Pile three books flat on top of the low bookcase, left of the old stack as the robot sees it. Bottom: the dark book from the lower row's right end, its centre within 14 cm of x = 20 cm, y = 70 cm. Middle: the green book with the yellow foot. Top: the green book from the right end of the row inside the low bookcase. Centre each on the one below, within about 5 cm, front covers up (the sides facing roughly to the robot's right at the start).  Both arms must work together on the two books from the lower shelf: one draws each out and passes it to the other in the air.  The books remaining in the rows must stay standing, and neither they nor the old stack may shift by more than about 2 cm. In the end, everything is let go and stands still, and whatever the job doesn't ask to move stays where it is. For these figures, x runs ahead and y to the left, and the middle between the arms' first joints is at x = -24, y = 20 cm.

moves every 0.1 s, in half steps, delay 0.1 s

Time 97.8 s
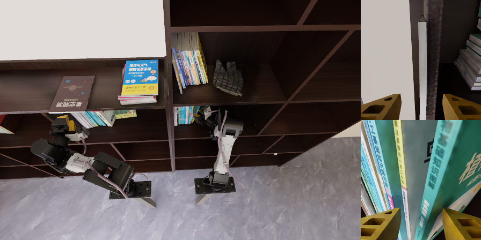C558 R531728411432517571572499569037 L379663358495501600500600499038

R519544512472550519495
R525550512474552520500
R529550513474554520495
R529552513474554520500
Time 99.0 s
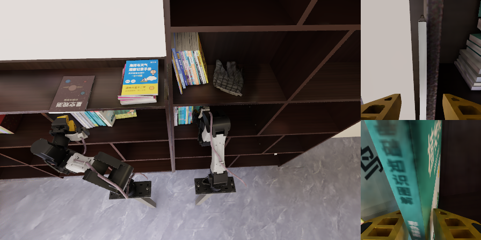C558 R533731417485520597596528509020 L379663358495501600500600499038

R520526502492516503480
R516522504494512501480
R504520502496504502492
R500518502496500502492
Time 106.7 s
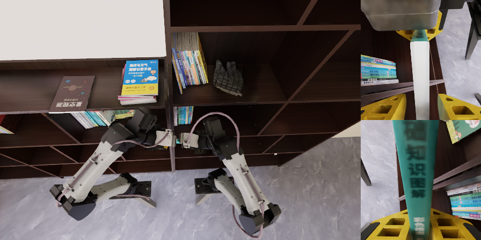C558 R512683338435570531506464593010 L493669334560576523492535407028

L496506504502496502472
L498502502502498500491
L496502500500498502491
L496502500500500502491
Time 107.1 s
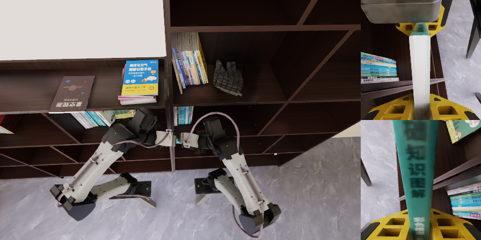C558 R512683338435570531506464593010 L493670335560576524493535407010

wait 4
R500500500500498500526
R500500500500498500526
R500502498500500500517
R504514496 L510486505505502494491
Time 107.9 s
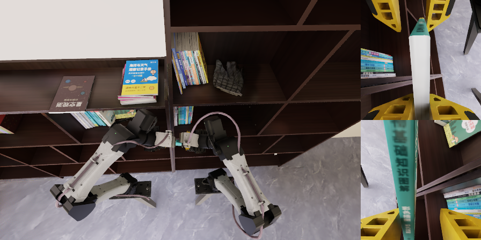C558 R512680338434567532505461592034 L491672334556579524493533406010

R504516498494504497500 L512486503503504492491
R504518498492504497500 L510488501503502492491
R521500490492504497506 L510490499501504494491
R538482482494504497506 L506492497
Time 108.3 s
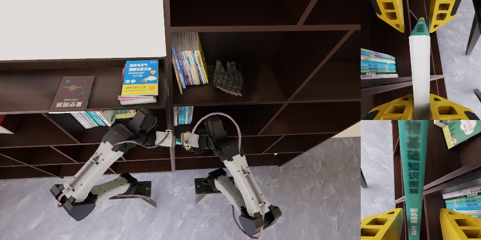C558 R512680338433567533505460591034 L491671335557578525493535407010

R546456478 L504494496
R540432480510494503500 L504494498
R547448496512488503500 L464464495518500500491
R555468515512486503500 L427432491536500499491
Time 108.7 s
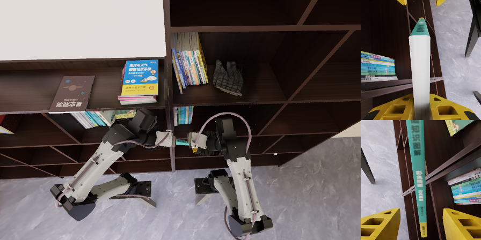C558 R522676334438571533512467594040 L492671334559578524492534406010

R534484519514482503500 L396406476556500501491
R509484515520476502500 L393388464570502503491
R492482501518480502500 L401400440571502509491
R492484497512488503500 L408416431571500517491
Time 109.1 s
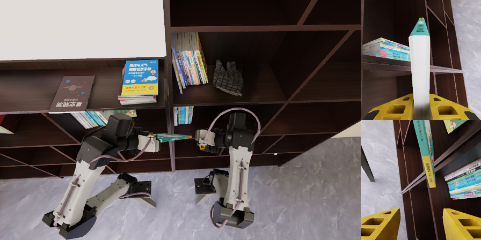C558 R528675337437571532509466593040 L476658330557569545496556417010

R494490497506494503500 L423434420570494523491
R494490497504496502500 L433442419570486525491
R496492500 L474450419572492529491
R498496498 L502452412570500529491
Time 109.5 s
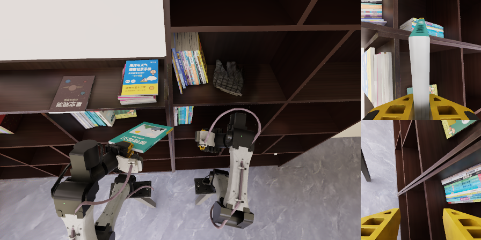C558 R528673336435569533506462592040 L461647316544552573498582442009

L517458429566488528491
L529462447562484528491
L537452490558480524491
L542438524558480520491
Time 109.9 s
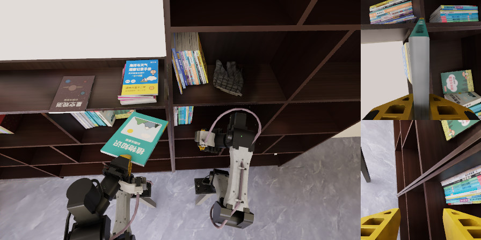C558 R527673336435568532506462592040 L463640305529526592490597476010

L517438570543484510491
L491450598526488502491
L455464610511492493491
L429474616501492486491
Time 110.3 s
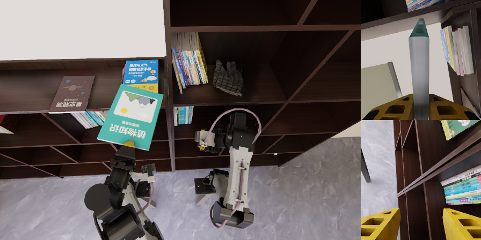C558 R527673336435568532506462592040 L466626315516498599478597506010

L400488617492494479491
L381498613490490477491
L370510602490488477491
L364518593492484479491
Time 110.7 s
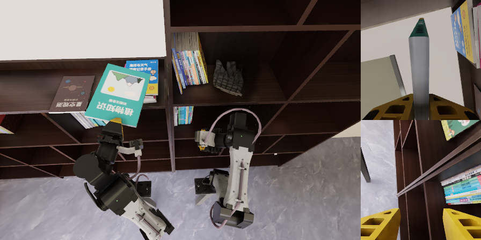C558 R527673336435568532506462592040 L455620331514495599479597508010

L362530581492486477491
L362538573492488477491
L357550563492486477491
L356556556492486479491
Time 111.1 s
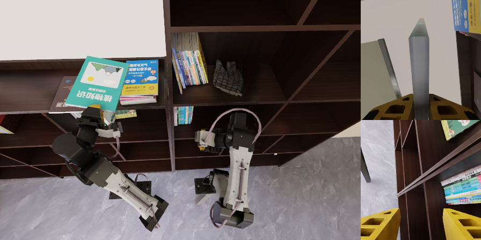C558 R527673336435568532506462592040 L431621346508496600482598506010

L359568549492486479491
L363574541492486479491
L368584534494486479491
L373588528494486479491
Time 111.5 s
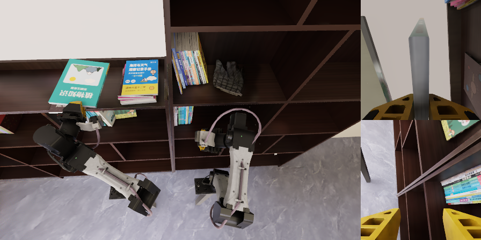C558 R527673336435568532506462592040 L408630355503498600487599502010

L377602524494484477491
L385604521496486480491
L399616524496488480491
L409624531496490478491
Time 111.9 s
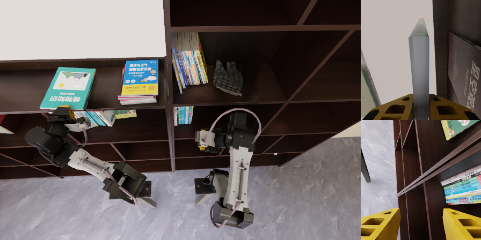C558 R527673336435568532506462592040 L389644360498499600491600501010

L442592521496492480491
L467554509498492482491
L486524501499490490491
L490522499501492494491
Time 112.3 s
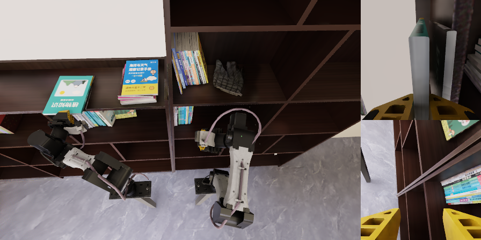C558 R527673336435568532506462592040 L380657364498501600498600499010

L490530499499490492491
L490534499499490492491
L488530499497490490491
L486522499499490490491
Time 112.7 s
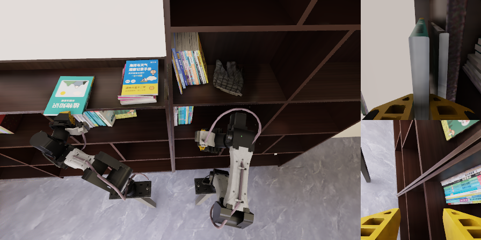C558 R527673336435568532506462592040 L381659363498500600496600500010

L486518499499492492529
L486518499499492490529
L486520501497492488520
L486522501497492488500
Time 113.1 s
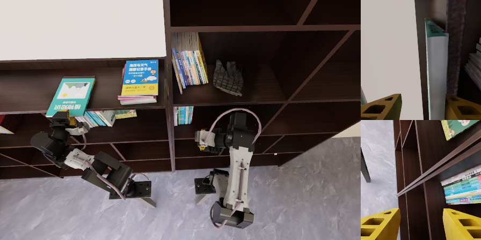C558 R527673336435568532506462592040 L381658363498499600495600501037

L488522501497492488500
L490522499497494490500
L495518473497494492500
L499510448498496496500
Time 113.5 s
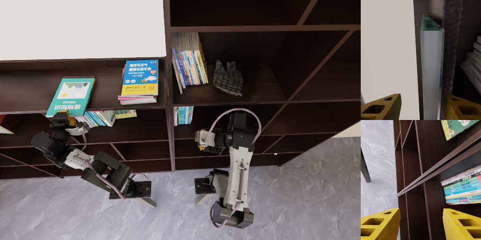C558 R527673336435568532506462592040 L380660363495500600499600500037

L505500430
L519486427502506504500
L525486450502510504500
L527490470502512504500
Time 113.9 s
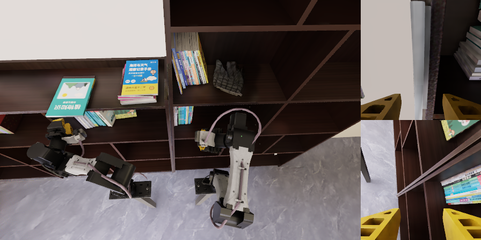C558 R527673336435568532506462592040 L377662353489501599502600499037

L520542500499502492500
L513588515498492482500
L509624527497482472500
L507636533495476463500
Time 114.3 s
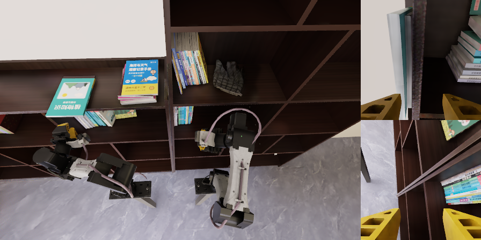C558 R527673336435568532506462592040 L379668351490502600506600499037

L513640531494470457500
L519636528492468455500
L530632525490464455500
L538630524488462453500
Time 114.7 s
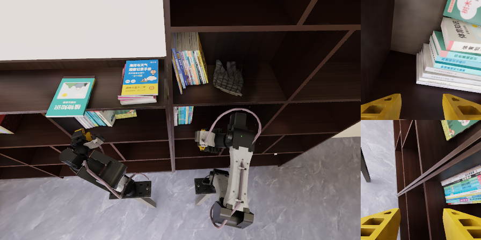C558 R527673336435569532506462592040 L385695358480509598529596497037

L548624525486460452500
L552620525485458450500
L552606541486456452500
L549594555490454455500
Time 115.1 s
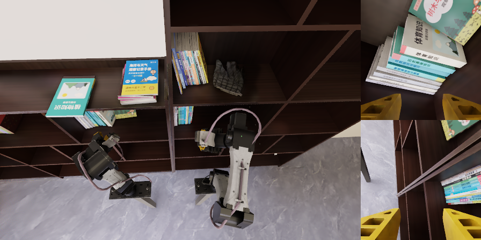C558 R527673336435569532506462592040 L399717365473524593553585493037

L545576571497454464500
L538556586505454470500
L537534600518454478500
L542524605526456480500
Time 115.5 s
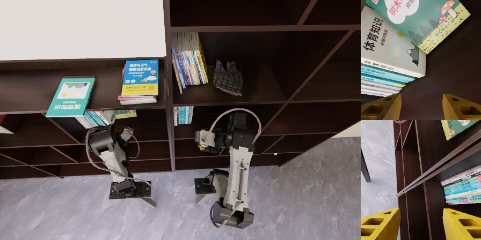C558 R527673336435569532506462592040 L414732379468536587569572495037

L550524603532454479500
L554520602538450478500
L548514603547442474500
L539512600551436471500
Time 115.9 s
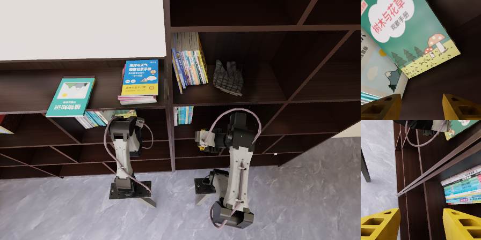C558 R527673336435569532506462592040 L425738395459530586574566512037

L513502594555430471500
L496494588557426473500
L479486594552422481500
L474484602548422485500
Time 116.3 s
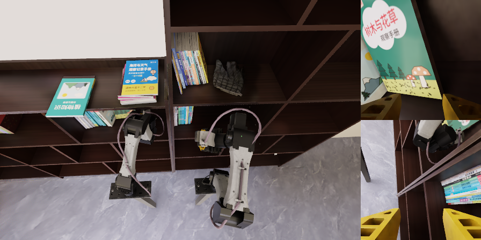C558 R527673336435569532506462592040 L433742415438517577573548548037

L478480564535444491500
L484480519527466495500
L489492493512482499500
L494500495506490501500
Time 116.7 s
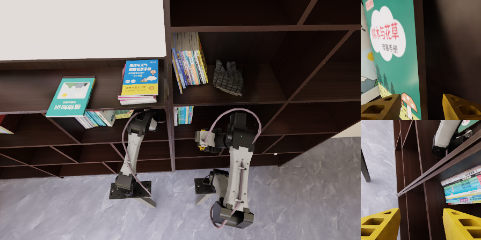C558 R527673336435569532506462592040 L430740427418509556556533576038

hold
L501498506
L503498506
L504498504
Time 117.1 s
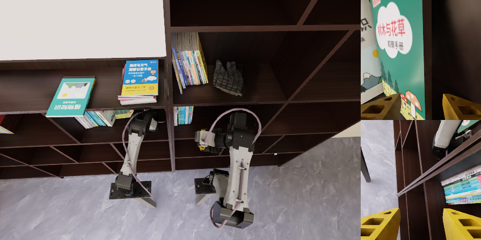C558 R527673336435569532506462592040 L429740427416508554553532578038

hold
hold
hold
hold
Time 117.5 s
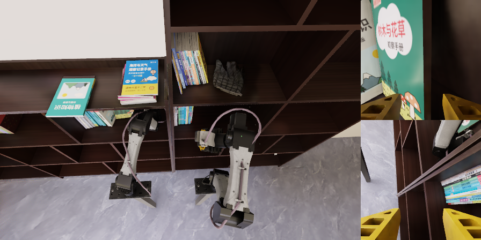C558 R527673336435569532506462592040 L429740427416508553553531579038

L487502505502496504500
L473502507503490508500
L474506503497490508500
L468508501491490509500
L463502505493488507500
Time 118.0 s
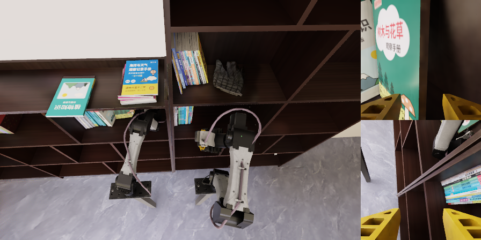C558 R527673336435569532506462592040 L429741429415504552551528581038

L463500508493490505500
L467500507493490505500
L469502505493492505500
L471504505491492505500
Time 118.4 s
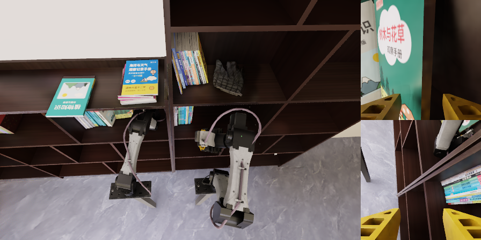C558 R527673336435569532506462592040 L425740430413502549547529583038

L470504503491492505500
L474502501494492503500
L478502502494494503500
L480504500494496501500
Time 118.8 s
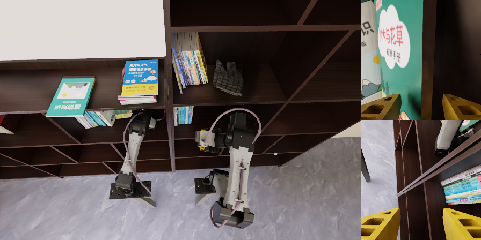C558 R527673336435569532506462592040 L423740431411501546544530585038

L482504498494498501462
L482504498496498502462
L486504503496500502481
L486504503498502500481
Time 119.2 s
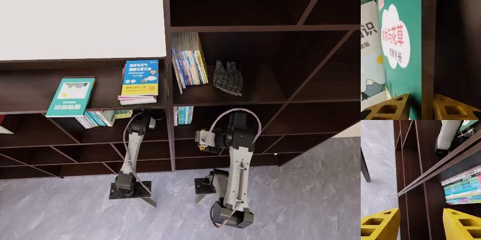C558 R527673336435569532506462592040 L422740431410501544542532585020

L486504503498502500481
L486504503
L488504503
L488504503
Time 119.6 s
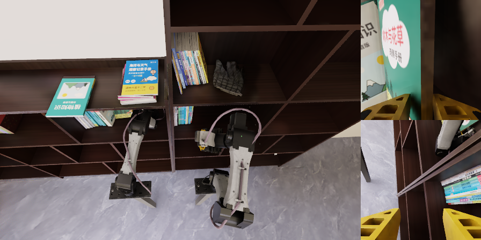C558 R527673336435569532506462592040 L422740431410501544542533585019

L490504501
L494504499
L496504500
L496504500
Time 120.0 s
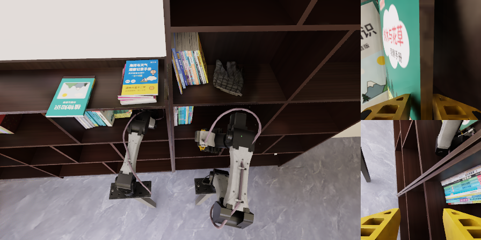C558 R527673336435569532506462592040 L421740431410501544542534584019

L496504500
L496504500
hold
L498502500
L498502500
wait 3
L498502500502500498517
L498504500502500498517
L498502498502500498513
L511500495
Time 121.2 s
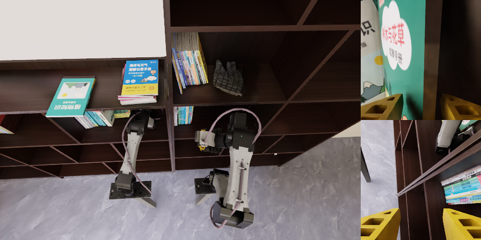C558 R527673336435569532506462592040 L419741432410502545543531585034

L522500496494500503500
L520498496494500503500
L512498497494500503500
L498498498494498503500
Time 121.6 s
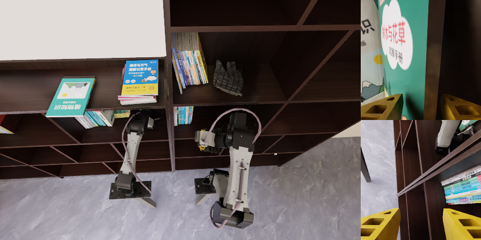C558 R527673336435569532506462592040 L419741432411502545544530585034

L486498497
L482498498
L484498498
L486498499
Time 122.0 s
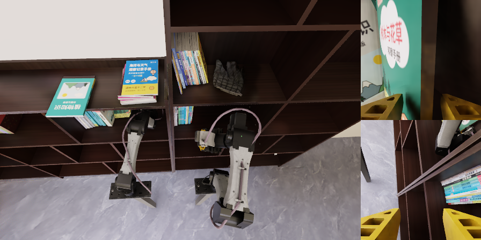C558 R527673336435569532506462592040 L420741432411502545544531584034

L484498496498498502466
L486498497498498502466
L490502503500502500479
L489500505502502498480
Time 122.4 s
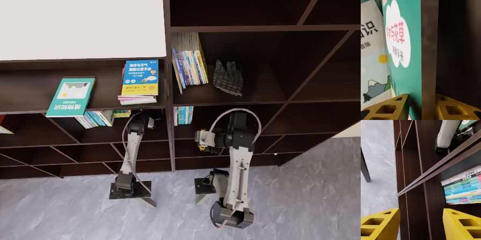C558 R527673336435569532506462592040 L419741431410502543541534584021

L489500505504502498480
L491500505
L491500505
L491500505
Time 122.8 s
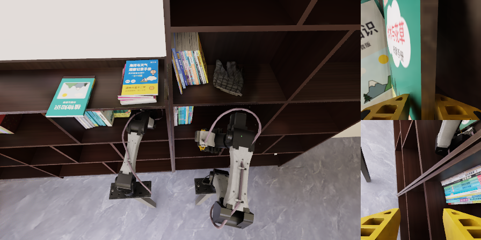C558 R527673336435569532506462592040 L419741431410502543541535584020

L494502503
L496502504
L498502504
L498502504
